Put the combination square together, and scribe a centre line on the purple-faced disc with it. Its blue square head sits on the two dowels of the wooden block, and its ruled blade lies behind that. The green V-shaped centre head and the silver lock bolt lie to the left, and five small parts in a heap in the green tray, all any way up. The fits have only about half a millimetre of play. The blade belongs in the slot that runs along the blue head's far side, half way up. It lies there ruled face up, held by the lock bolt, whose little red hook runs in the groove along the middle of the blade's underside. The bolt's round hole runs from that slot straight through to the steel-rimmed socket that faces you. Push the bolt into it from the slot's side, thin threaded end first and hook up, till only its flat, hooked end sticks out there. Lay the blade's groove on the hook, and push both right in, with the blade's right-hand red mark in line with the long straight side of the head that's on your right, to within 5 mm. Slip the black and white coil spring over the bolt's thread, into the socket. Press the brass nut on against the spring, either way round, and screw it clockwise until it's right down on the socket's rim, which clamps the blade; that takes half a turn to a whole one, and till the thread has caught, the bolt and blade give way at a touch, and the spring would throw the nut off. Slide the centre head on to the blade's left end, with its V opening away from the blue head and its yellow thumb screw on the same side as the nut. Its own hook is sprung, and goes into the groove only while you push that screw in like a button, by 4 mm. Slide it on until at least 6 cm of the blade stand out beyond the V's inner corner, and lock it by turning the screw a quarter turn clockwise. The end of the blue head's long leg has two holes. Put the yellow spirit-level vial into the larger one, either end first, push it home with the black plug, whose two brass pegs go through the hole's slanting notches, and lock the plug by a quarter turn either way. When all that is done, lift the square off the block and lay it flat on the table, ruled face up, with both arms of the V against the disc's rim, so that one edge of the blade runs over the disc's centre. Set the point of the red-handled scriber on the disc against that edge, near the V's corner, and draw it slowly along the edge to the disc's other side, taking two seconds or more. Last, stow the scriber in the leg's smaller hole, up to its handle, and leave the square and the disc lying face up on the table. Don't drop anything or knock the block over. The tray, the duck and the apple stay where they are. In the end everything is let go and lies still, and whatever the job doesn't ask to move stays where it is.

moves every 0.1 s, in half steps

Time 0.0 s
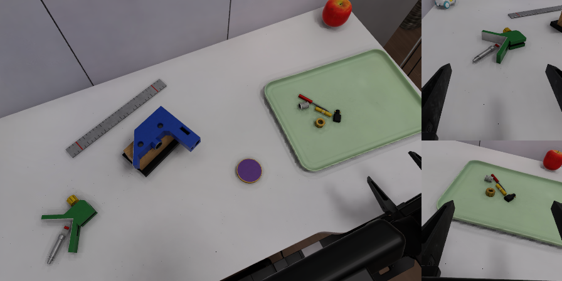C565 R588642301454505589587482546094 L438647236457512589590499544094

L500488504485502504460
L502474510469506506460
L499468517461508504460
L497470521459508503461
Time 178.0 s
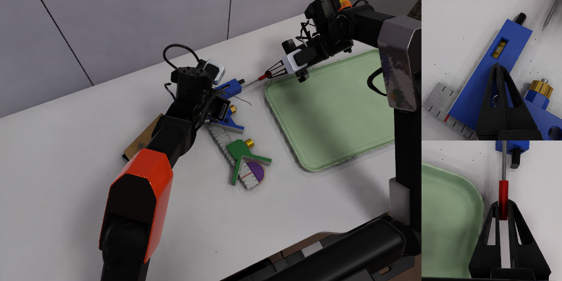C565 R536664371425566496455454576009 L506664358539559571587501451000

R512504508
R512502508
R513504506
R511502505
R505502502
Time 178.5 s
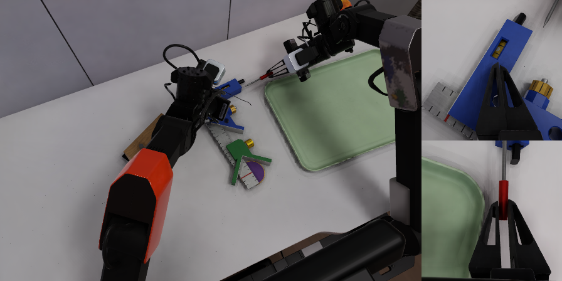C565 R537664371425566496456454577009 L506664358539558571587501451000

hold
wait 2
R500504504 L499500502
R501510507 L499500502502502501500
R500512509498502499492 L497500503
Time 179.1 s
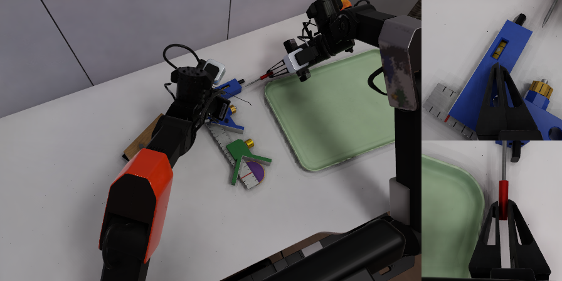C565 R537664372425566497456454577009 L506664359539558571587501451000

R499516511
R499514511501502498492 L497504501502502501500
R499514511 L497502503
R498510508 L497504503
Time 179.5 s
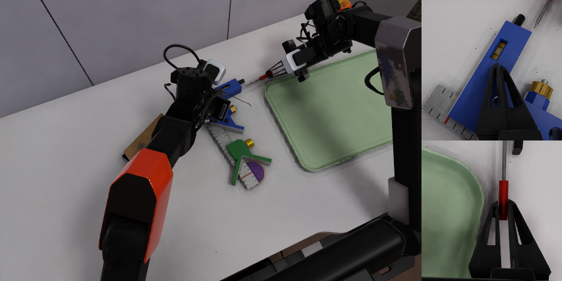C565 R537667374426567497456455578009 L506664359540558571587501450000

R496512505 L497506503
R494512504 L497510501
R493514501 L497512501
R494508499 L496516500
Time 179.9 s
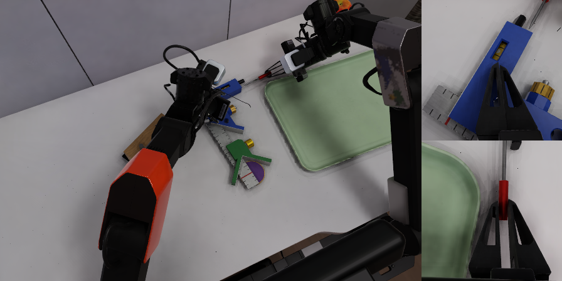C565 R537668375426567498457454577009 L506664359540557572587502450000

R496506498 L497518501
L497516501
L496514498
L496512498
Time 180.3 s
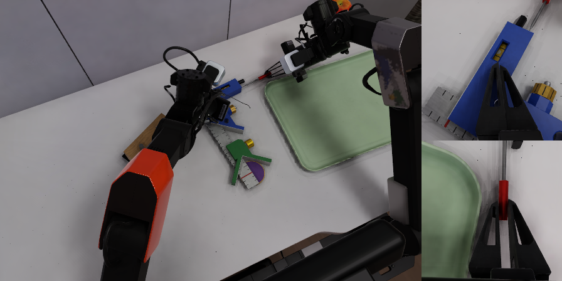C565 R537669375426567498457454578009 L506664359540556573587502450000

L496512498
L496512498
L496512498
L496512498
L496510498
L496510498
L499510497
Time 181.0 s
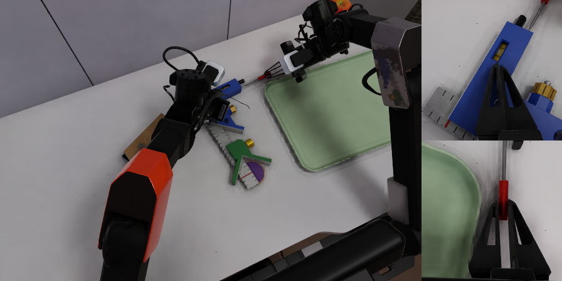C565 R537669375426567498457454577009 L506664359541555572586502450000

L499510497
L499508497
L499508497
L501508498
L501508498
L501508498
L499508497
L501506498
R495498496 L501506498
R492498494 L498506499
R494498495 L499506497
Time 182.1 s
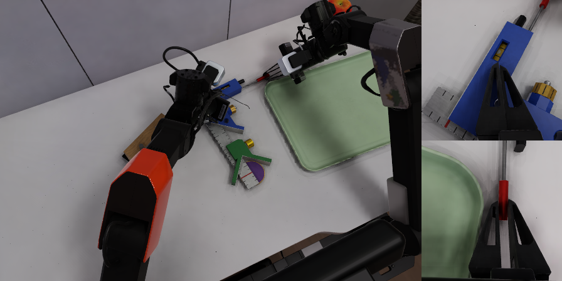C565 R536670374426567498456455578009 L506664359541555572586502450000

R498496499 L501506498
R502494501 L501506498
R502496501 L498506499
R502496501 L499506497
R502496501 L501506498
R501496503 L501506498
L498506499
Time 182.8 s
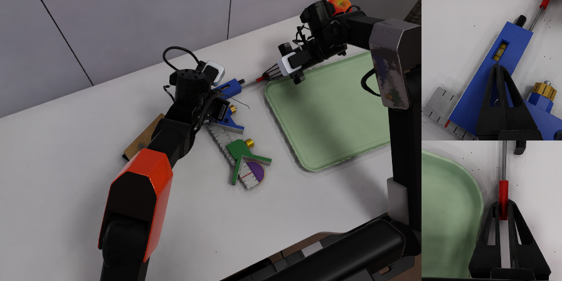C565 R536670374426567498456455578009 L506664359541555572586502450000

L501506498
L501506498
R502500501 L500506500
R503498503 L501506498
R503498503 L499506497
L500506500
L500506500
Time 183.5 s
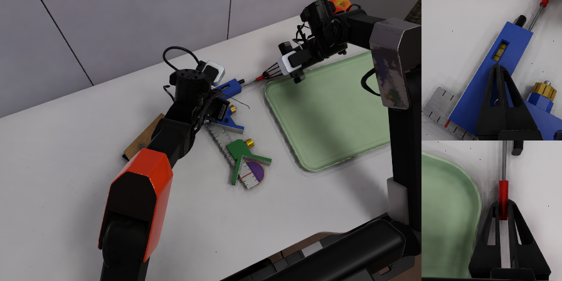C565 R535669374426567498456455578009 L506664359541555572586502450000

L501506498
L499506497
L501506498
L501506498
L498506499
R498504499 L501506498
R495508496 L501506498
R494504495 L501506498
R494498495 L501506498
R493496497 L498506499
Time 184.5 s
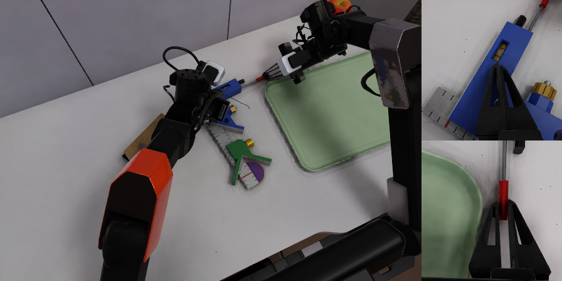C565 R536670374426567498457455578009 L506664359541555572586502450000

R491498496 L498506499
R487498494 L501506498
R484498491 L501506498
R483498490 L500506500
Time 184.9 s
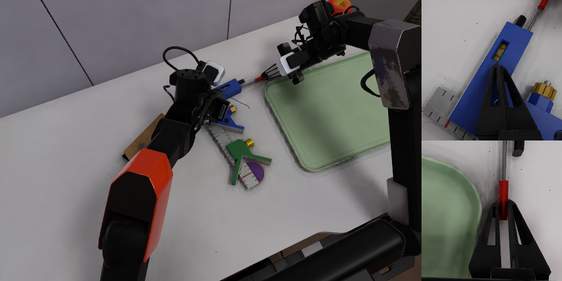C565 R535669374426567498457455578009 L506664359541555572586502450000

R481498489 L501506498
R475498487 L501506498
R477498487 L501506498
R481498489 L501506498
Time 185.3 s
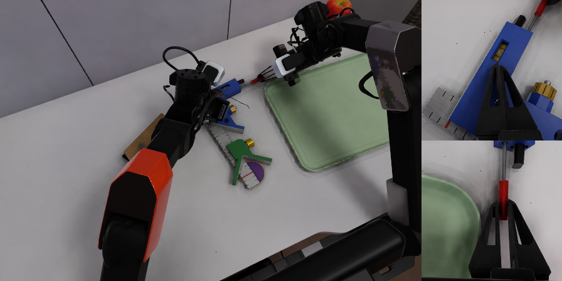C565 R532669372426567498457455578009 L506664359541556572586502450000

R483500490 L501506498
R481500489 L501506498
R483498490 L501506498
R483498490 L501506498
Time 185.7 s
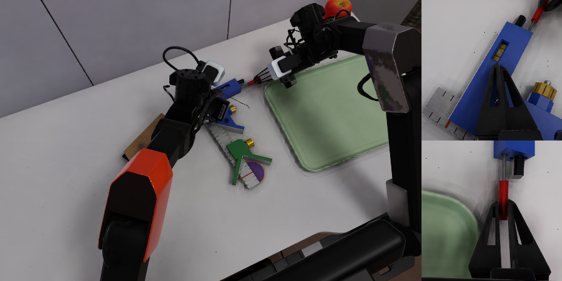C565 R529669371426567498457455578009 L506664359541556572586502450000

R483500490 L501506498
R483500490 L501506498
R483498490 L501506498
R481500489 L501506498
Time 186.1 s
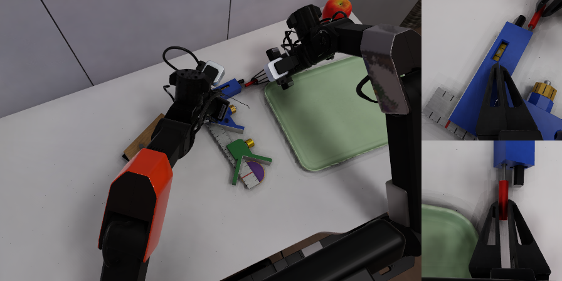C565 R527669369426567498457455578009 L506664359541556572586502450000

R481500489 L501506498
R481500489 L501506498
R481500489 L501506498
R500500500500500500492 L501506498
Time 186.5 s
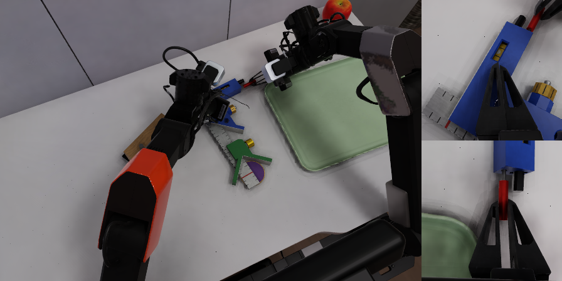C565 R526669369427568499457455578009 L506664359541556572586502450000

R500500500 L501506498
L501506498
R497502497 L501506498
R496502498 L501506498
R498502499499496502492 L501504498
R494504495 L501506498
R490502493 L501506498
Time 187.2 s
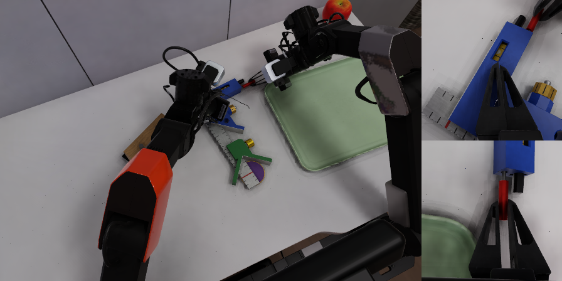C565 R526669369426567498456454577009 L506664359541556572586502450000

R490502493 L501506498
R486500492 L501506498
R483500490 L501506498
R483498490 L501506498
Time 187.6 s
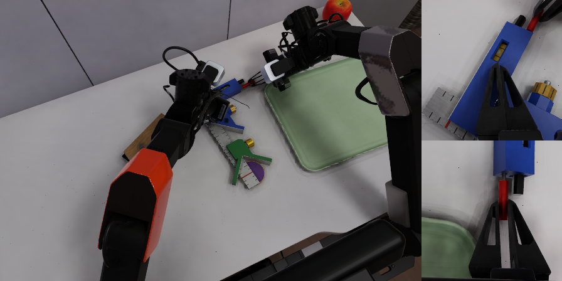C565 R525669369426568499457455578009 L506664359541556572586502450000

R500500500500500500492 L501506498
L501506498
L501506498
L501504498
R500500500 L501506498
R501502503500498500492 L501506498
R496502498 L501506498
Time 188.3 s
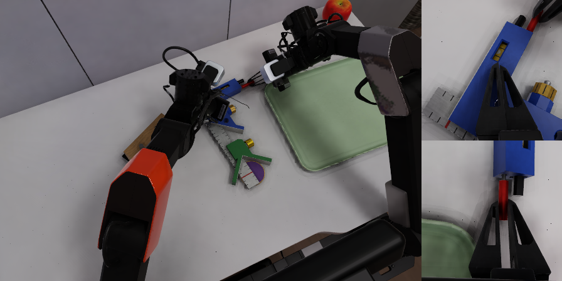C565 R525669368426567498456455578009 L506664359541556572586502450000

R490502493 L501506498
R488502492 L501506498
R486500492 L501506498
R485498493 L501506498
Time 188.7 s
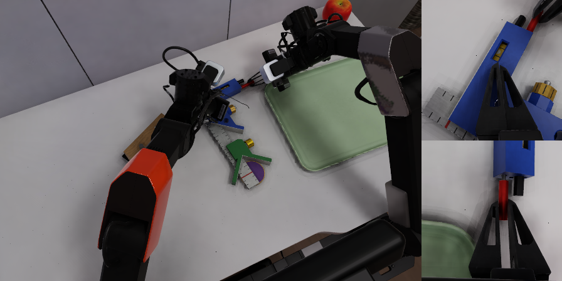C565 R525669368426568498457455578009 L506664359541556572586502450000

R500500500500500500492 L501506498
L501506498
L501506498
L501506498
R500500500 L501506498
R501500503502498501492 L501506498
R496500498 L501506498
R491500496 L501506498
